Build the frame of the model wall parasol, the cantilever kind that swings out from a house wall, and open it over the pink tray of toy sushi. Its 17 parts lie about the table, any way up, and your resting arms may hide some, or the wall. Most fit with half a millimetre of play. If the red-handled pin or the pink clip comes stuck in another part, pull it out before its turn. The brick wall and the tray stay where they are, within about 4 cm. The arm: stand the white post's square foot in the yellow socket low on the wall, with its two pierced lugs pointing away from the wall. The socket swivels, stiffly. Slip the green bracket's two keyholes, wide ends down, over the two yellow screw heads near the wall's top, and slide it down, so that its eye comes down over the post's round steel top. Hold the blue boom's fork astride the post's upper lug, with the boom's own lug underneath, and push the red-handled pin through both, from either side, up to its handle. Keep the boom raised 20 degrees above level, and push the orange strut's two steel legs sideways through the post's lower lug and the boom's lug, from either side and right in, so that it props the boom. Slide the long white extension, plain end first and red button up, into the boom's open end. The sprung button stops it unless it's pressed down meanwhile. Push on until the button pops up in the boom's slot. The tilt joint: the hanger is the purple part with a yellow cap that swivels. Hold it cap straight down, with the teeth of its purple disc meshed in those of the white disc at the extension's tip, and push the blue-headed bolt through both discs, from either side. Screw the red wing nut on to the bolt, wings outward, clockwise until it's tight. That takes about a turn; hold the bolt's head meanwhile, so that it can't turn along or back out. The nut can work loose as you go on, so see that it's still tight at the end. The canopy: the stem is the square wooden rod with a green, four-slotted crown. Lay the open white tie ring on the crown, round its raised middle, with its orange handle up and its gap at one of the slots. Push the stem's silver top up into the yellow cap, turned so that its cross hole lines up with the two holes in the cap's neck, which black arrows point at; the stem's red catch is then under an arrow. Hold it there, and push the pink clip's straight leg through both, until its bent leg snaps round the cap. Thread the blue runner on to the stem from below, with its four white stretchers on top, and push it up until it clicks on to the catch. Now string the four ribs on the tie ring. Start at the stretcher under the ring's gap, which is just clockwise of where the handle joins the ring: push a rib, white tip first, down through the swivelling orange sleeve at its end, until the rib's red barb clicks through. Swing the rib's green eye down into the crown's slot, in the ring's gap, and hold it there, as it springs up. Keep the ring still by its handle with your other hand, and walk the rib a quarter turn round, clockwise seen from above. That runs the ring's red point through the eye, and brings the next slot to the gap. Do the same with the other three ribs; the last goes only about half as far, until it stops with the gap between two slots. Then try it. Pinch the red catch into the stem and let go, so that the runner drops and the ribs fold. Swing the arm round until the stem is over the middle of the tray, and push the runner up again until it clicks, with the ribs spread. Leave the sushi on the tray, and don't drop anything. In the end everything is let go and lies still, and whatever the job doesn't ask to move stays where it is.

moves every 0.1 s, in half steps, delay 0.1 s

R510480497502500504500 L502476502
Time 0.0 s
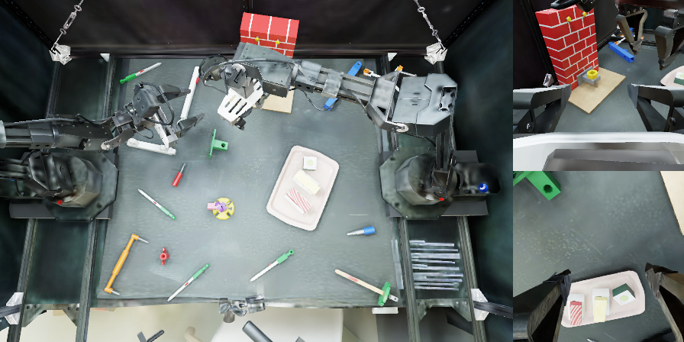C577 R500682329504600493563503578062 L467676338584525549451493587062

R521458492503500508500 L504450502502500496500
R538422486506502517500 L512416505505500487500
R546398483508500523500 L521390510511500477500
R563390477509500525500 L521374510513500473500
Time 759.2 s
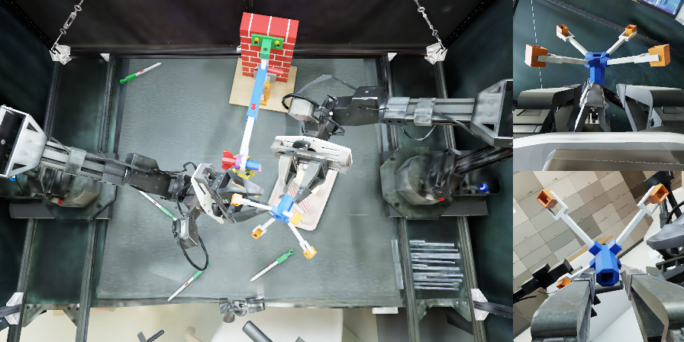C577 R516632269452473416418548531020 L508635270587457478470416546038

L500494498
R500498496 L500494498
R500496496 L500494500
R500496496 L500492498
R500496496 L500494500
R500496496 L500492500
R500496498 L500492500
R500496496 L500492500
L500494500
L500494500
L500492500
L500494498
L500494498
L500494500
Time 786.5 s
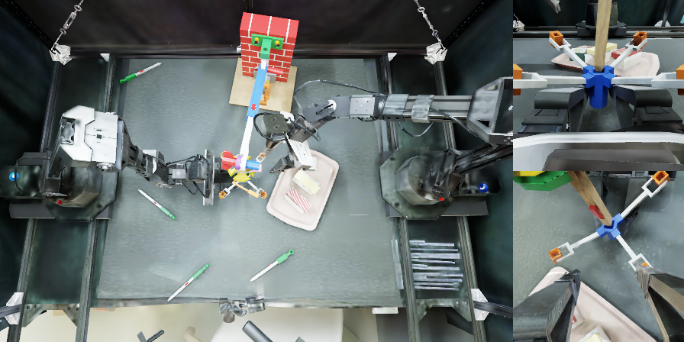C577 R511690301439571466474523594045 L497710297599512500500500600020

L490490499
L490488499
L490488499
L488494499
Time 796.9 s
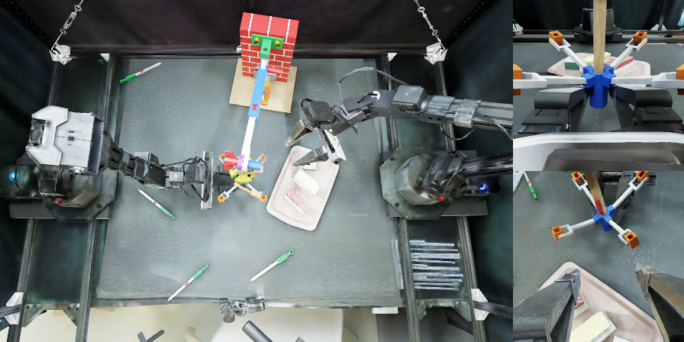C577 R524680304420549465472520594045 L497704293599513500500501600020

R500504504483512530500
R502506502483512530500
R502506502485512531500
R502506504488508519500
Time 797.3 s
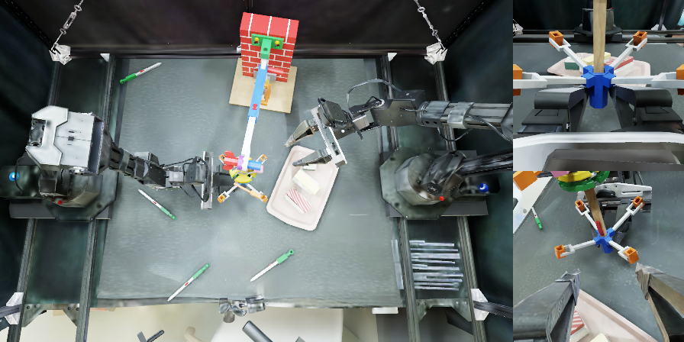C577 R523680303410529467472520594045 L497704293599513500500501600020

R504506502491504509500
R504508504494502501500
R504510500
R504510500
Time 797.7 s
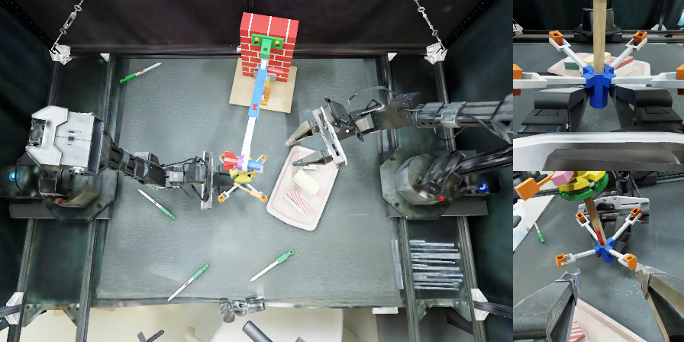C577 R523679304408524468473521594045 L497704293599513500500501600020

R504508502
R504508500
R504510500
R504510500
R504510500
R504508500
R504508498
R504510500
R504510500
R504510500
R504508500
R504508498
R504508500
R504508500
R504508500
R504510500
R504510500
R504506500
R504508498
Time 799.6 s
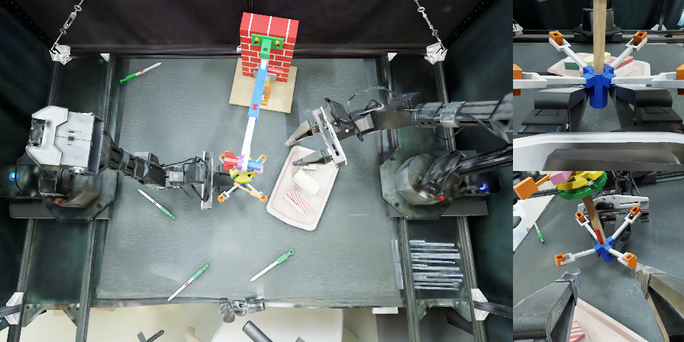C577 R523680304408524468473522594045 L497704293599513500500501600020

R504506500
R502504500 L496498500
R504508498 L492494497
R502506498 L494488499
R502506498 L496482498
R502506500 L498486498
R502506500 L500484498
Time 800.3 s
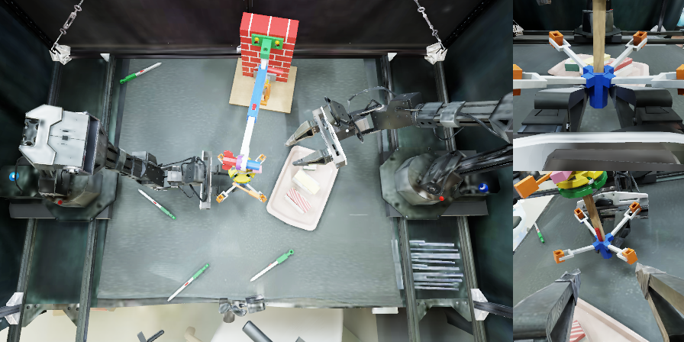C577 R523680304408524468473522594045 L496702293599513500500501600020

R502504500 L500482500
R502504500 L500484498
R504506498 L500484500
R502506498 L500482500
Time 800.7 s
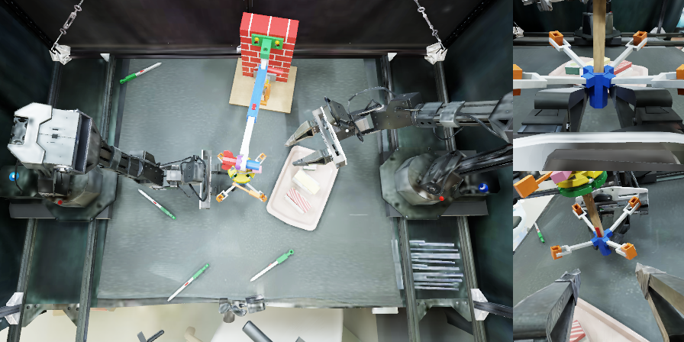C577 R523680304408524468473522594045 L497700293599513500500501600020

R502506498 L498486500
R502504500 L500484498
R502504498 L500484498
L502482500
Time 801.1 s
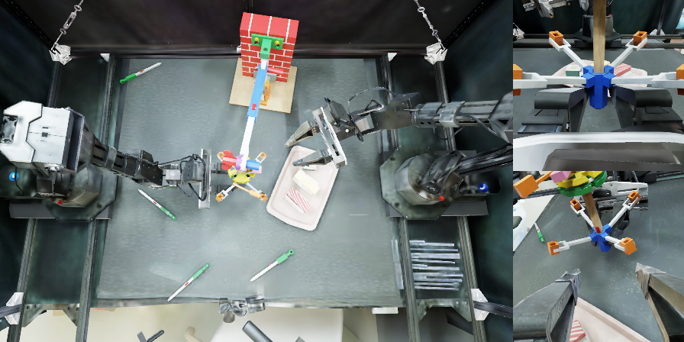C577 R523680304408524468473523594045 L497698293599513500500501600020

R502504498 L500484498
L500484498
R502504498 L500486498
L500484498
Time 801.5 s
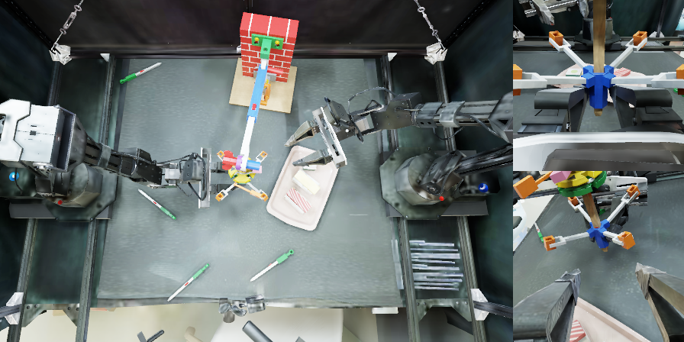C577 R523680304408524468473523594045 L497695293599513500500501600020

R502504498 L500484500
L500486500
R502504500 L502484500
L506484501
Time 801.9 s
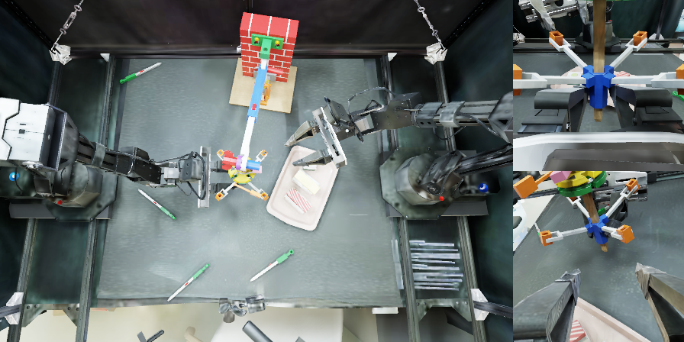C577 R523680304408524468473523594045 L497693293599513500500501600020

L506484499
L508482499
L510482501
L508480501
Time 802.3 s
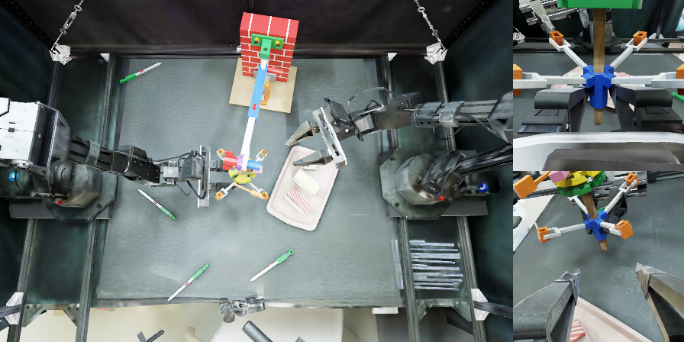C577 R524680304408524468473523594045 L497691293599514500500501600020

L510474501
L510474501
L510474501
L510474501
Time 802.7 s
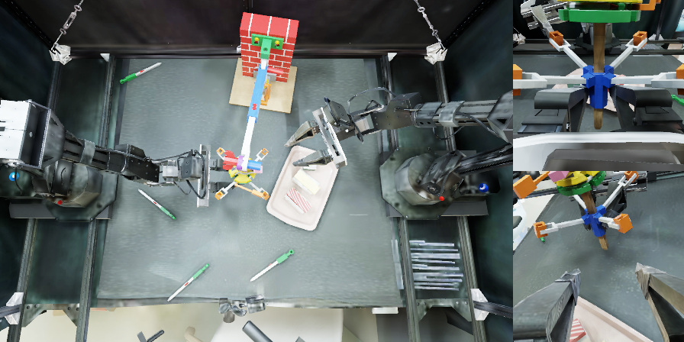C577 R524681304408525468474523594045 L497689293599515500500501600020

L510476501
L510474501
L508474499
L510474501
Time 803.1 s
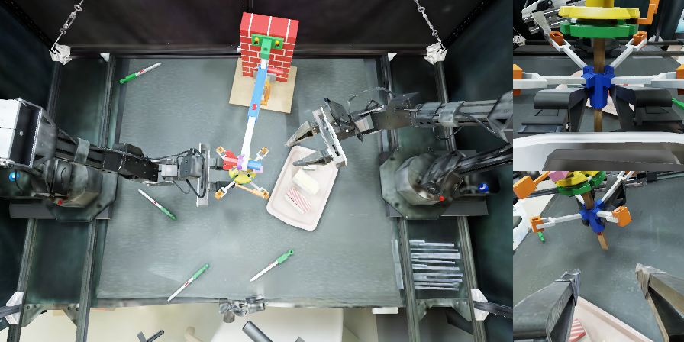C577 R524681304408524468473523594045 L497687293599515500500500600020

L510474499
L510474501
L510476501
L510478501
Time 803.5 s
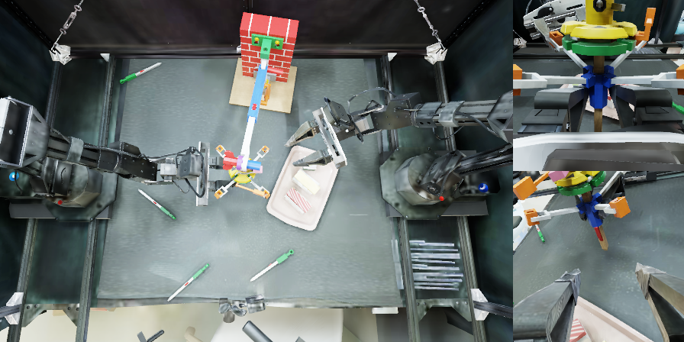C577 R524681304408524468473523594045 L498684293599514500500500600020

L508486501
L508490501
L508490499
L508492501
L510490501
L510490501
L508492501
L508490501
L508492501
L508494501
L508492501
L508492501
L508492501
L508492501
L508492501
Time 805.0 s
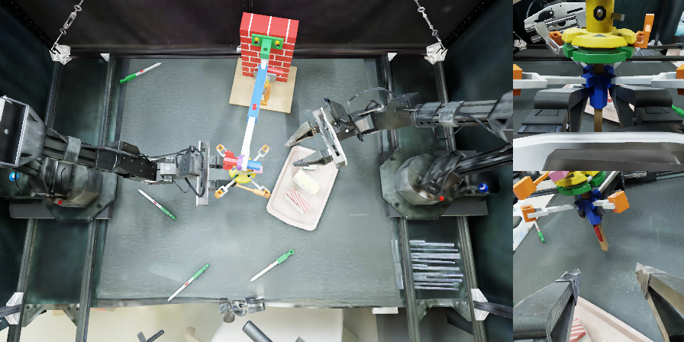C577 R524681304408525468473523594045 L498683293599514500500500600020

L504496500
L504496500
L504496500
hold
L502496500
hold
L504496500
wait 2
L502502500
L500508500
L498514500
L494522499500500504490
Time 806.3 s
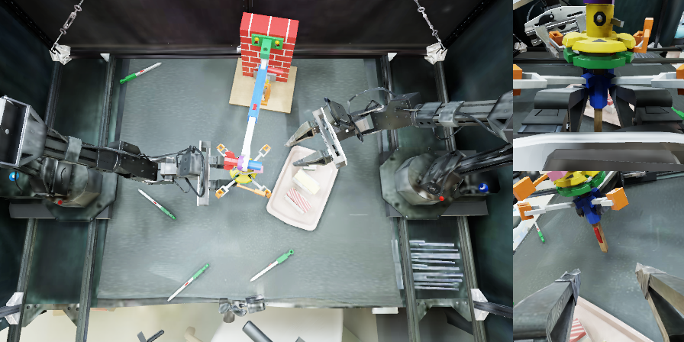C577 R524681304408525468473523594045 L499682293599512500500500600020

L492528501499500506490
L492530499499500506490
L492532499
L492530501
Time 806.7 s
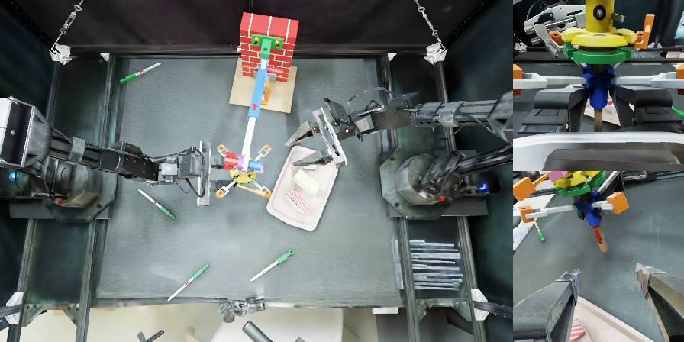C577 R524681304408525468473523594045 L499684293599512500500500600020

L490530501
L490530501499500506490
L492528501
L492526501
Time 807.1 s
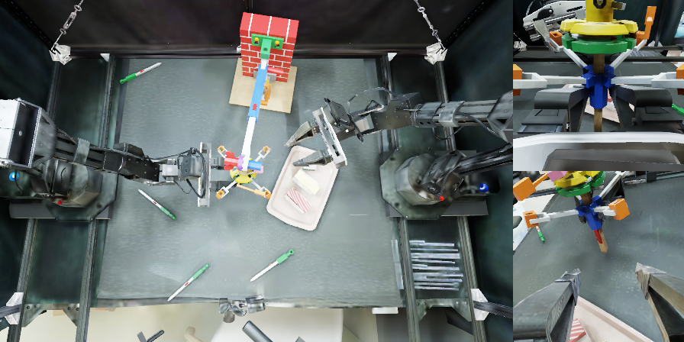C577 R524681304408525468473523594045 L499685293599511500500500600020

L490524501499500506490
L500500500500500500490
L500500500
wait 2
L500506500502490500490
L500510504502480500490
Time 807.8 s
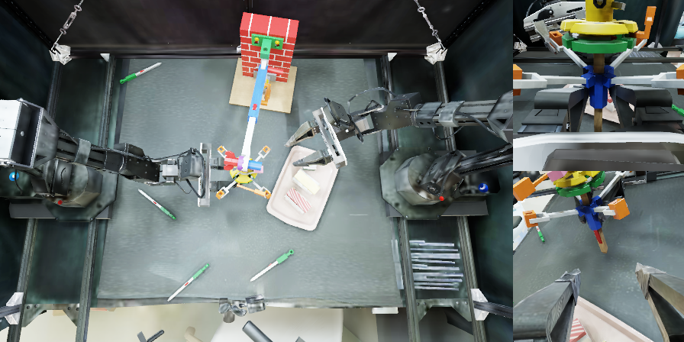C577 R524681304408525468473523594045 L499685293599511502498500600020

L500508502502476500490
L500508504502474500490
L500506504500482502490
L498504502498490502490
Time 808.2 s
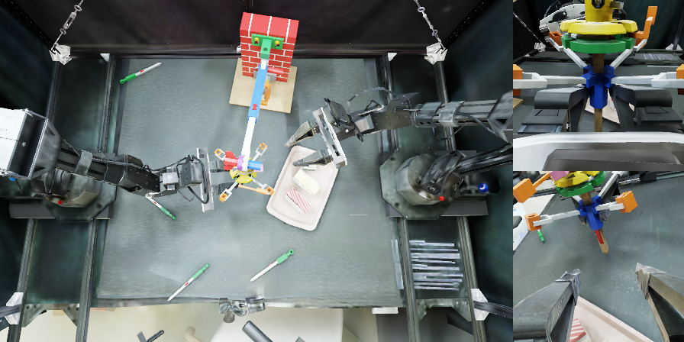C577 R524681304408525468473523594045 L498685294598510516485499599020

hold
hold
hold
hold
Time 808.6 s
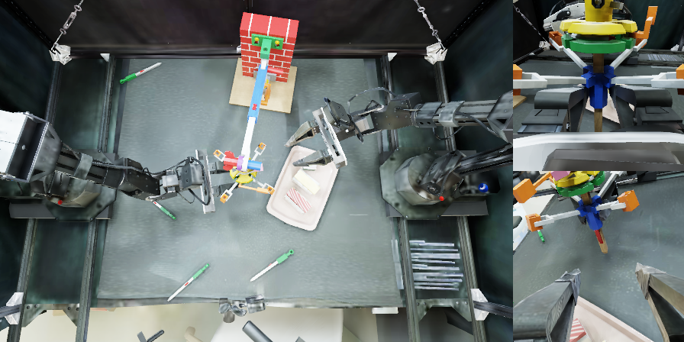C577 R524681304408525468474523594045 L498685293598510517483499599020

L500502500
L498506500
L498504500500500502519
L498504498500502500519
L498504500500502500516
hold
L498504504
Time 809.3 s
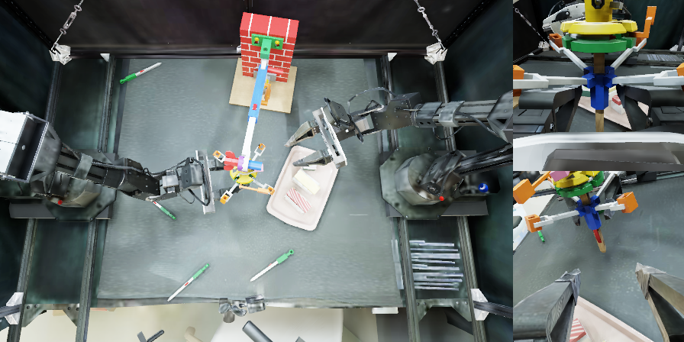C577 R524681304408525468474523594045 L498685293598510516484499599037

L498506502
L498506502
L498506502
L498504504
L498504504
L498506504
L498506504
L498506504
L498506504
L496506504
L498506504
L498504504
L498504504
L498504504
L498506504
L498504504
L498506504
L498504504
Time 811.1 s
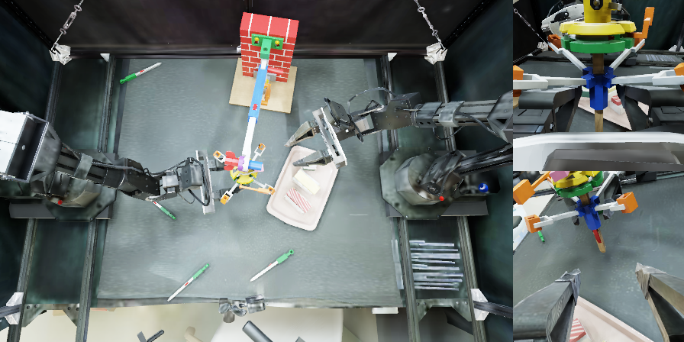C577 R524681304408525468474523594045 L499685293598510516484499599037

L496506504
L496506504
L498506504
L497506506
L496506504
L496506504
L496506504
L498506504
L498506504
R494486477500500498500 L478502498
R491472455501498494500 L457500489
R491456435503496494496 L439496485
R493448433 L433496483
R494450441 L437498489
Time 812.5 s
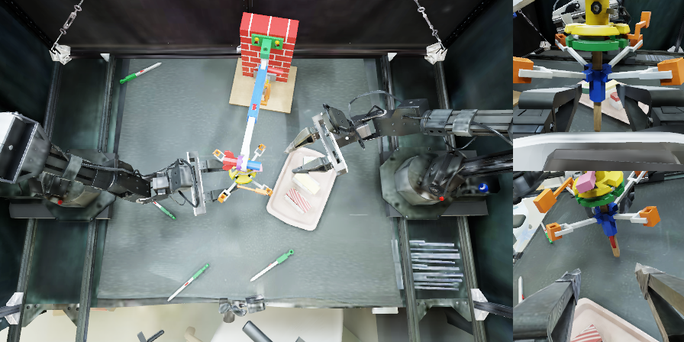C577 R522674295409528468473522594043 L491683291598509516484500599037

R490452441498492500495 L441500492
R485450436496486500500 L442504494
R481450432496482500500 L443504492
R487466454498488500500 L458504494
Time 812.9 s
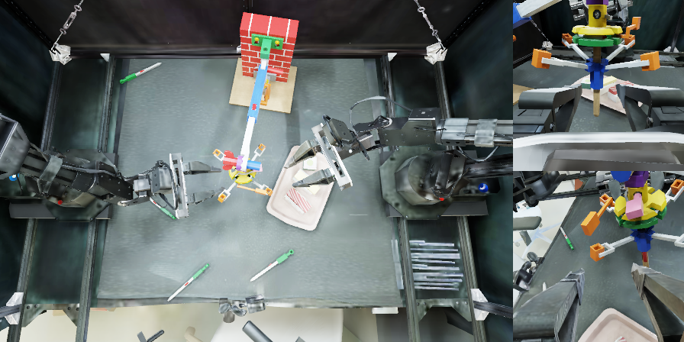C577 R521666285412527461468525591038 L482682290598509517483501599037

R485472450496484498500 L476508497
R480470444494478495500 L488510501
R477470433494474495500 L492510501
R480476425495468493492 L494510499
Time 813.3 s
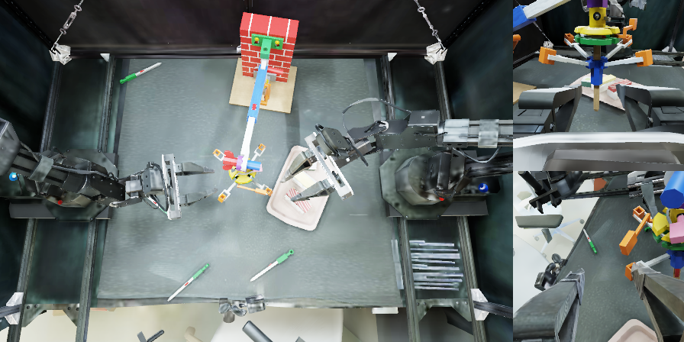C577 R518661275418528451458528586038 L479682290598509516483501599037

R480482419495466491492 L494510501
R484488440497474492495 L494512499
R488494438497472490500 L494510499
R487498430498466486500 L494512499
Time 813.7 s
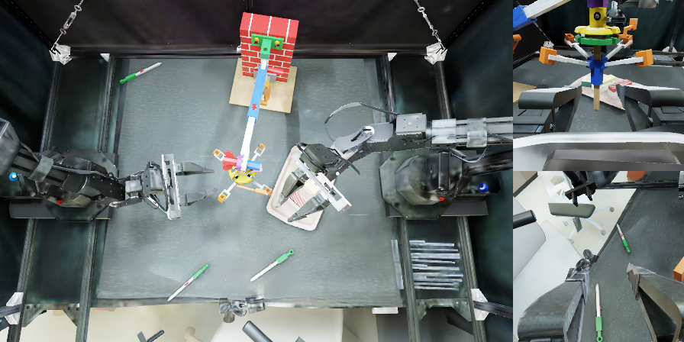C577 R516659264429530436446534577031 L479682290598509517483501599037

R490504423498462480500 L494512499
R492510421500460478500 L494512499
R497516429502462478500 L494510499
R501522438505464476500 L494510499
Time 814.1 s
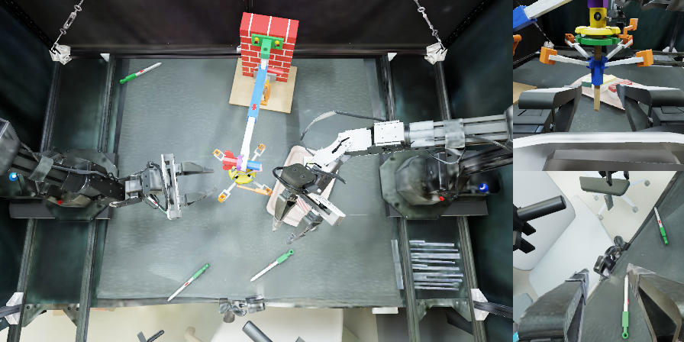C577 R516661251450538422435543562031 L479682290598509517483501599037

R504526446507466477500 L496510498
R503528454509468477500 L496510498
R506530460511472477500 L496508498
R506530466510476479500 L496508500
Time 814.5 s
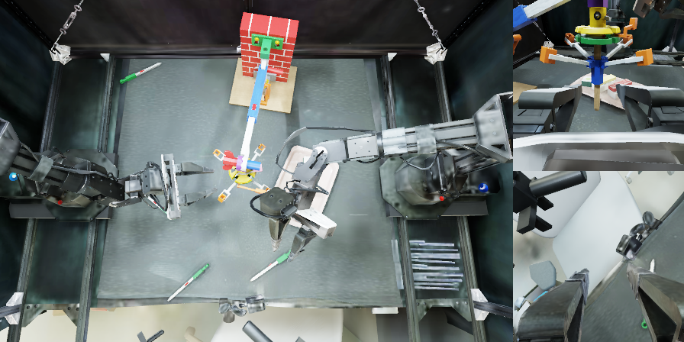C577 R517666244472547416432551552031 L479682290598509517483501599037

R507532473512478479500 L496508500
R507534475512478479500 L496508500
R508540479515476475500 L496510500
R510544479517476474500 L496508500
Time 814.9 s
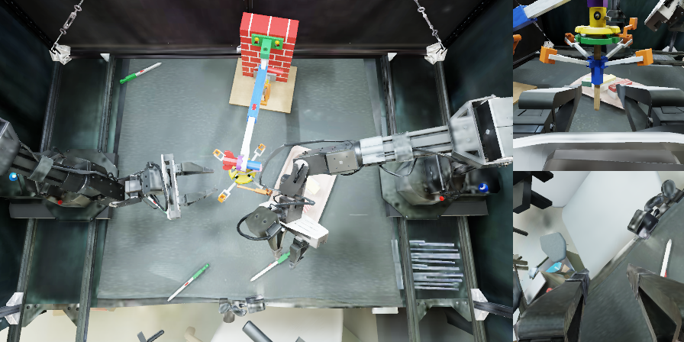C577 R519673240492556418433558547031 L479682290598509517483500599037

R510546483521476472500 L496508500
R509546487523476474500 L496510500
R509544489525478476500 L496510500
R509544493525482476500 L496508500
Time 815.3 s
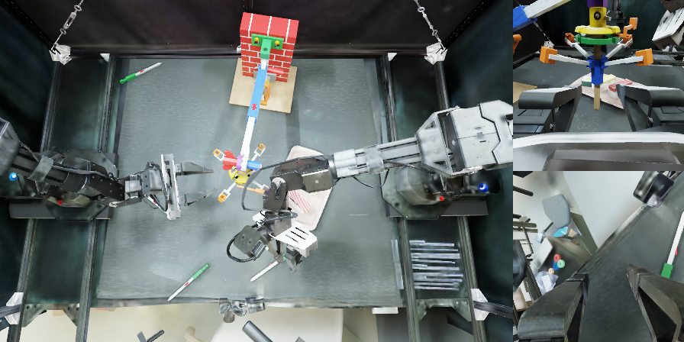C577 R521681238511565425438563546031 L479682290598509517483500599037

R506540497524484478500 L496508500
R504540498526486481500 L496508500
R504542502530486481500 L496510500
R504544504532486479500 L496510500
